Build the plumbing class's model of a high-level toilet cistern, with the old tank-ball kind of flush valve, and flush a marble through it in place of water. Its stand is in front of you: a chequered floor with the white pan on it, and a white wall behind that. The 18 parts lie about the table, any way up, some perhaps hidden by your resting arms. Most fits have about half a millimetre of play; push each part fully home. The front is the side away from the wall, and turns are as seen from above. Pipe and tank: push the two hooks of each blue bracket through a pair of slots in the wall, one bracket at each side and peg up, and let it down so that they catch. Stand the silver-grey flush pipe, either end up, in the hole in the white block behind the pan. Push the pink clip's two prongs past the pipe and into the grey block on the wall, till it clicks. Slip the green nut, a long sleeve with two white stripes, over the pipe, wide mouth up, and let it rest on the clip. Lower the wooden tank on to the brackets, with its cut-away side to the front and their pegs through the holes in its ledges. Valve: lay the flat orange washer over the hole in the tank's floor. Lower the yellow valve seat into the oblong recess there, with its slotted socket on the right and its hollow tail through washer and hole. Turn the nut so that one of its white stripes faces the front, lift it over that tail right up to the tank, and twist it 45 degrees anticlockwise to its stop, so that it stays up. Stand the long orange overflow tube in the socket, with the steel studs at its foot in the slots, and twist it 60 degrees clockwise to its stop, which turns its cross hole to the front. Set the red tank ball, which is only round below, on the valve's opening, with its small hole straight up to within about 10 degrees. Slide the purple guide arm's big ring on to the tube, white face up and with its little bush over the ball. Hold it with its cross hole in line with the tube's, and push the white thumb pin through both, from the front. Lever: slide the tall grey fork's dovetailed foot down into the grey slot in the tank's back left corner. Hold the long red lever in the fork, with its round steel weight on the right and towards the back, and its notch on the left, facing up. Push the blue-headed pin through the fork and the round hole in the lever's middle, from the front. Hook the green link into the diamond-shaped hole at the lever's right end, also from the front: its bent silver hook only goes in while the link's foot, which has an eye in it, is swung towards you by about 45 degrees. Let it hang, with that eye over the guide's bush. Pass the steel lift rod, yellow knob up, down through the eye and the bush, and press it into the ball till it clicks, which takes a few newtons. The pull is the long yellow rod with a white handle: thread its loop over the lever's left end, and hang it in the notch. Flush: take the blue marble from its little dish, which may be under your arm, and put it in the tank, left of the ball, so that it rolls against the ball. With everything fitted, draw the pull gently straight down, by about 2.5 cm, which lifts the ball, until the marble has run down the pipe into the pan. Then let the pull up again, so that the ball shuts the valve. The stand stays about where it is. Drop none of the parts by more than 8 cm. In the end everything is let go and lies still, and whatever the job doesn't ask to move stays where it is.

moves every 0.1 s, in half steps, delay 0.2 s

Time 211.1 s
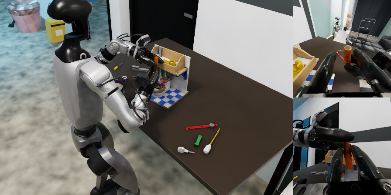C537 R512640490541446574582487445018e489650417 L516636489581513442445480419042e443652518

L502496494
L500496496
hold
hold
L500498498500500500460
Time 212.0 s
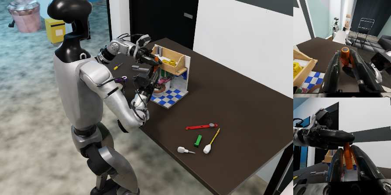C537 R512640490541447574582487445018e489650417 L516635488580512441444481420016e444652518

L500500502500498500485
hold
hold
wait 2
R500500500500500500530
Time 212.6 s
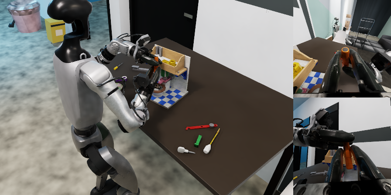C537 R512640490541446574582487445018e489650417 L516635488580512441444481420016e444652517

R500500500500500500530
R500500500500500500523
R500502500498500500505 L498500496
hold
hold
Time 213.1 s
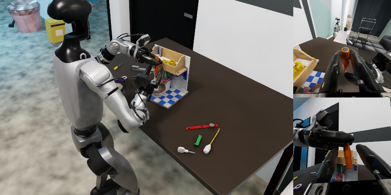C537 R512640490541446574583487445046e489650417 L516635489581512443445481419016e444652517

hold
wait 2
R496508492
R489514482
R485518475
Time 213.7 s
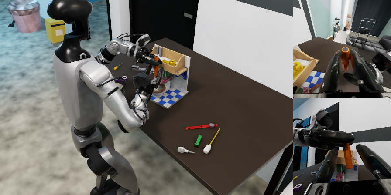C537 R512640490541447574582487445047e489650417 L516635488581512442445481419016e444652517

R485518473
R485516471
R485516471
R491510480 L515484511502490498490
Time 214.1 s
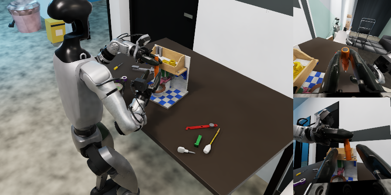C537 R509643486541448575583487445047e487650414 L516635488581512442445481419016e444652517

R498502492 L529466523504480498490
L554440548506456498490
L569426567508438498490
L566436579506424504490
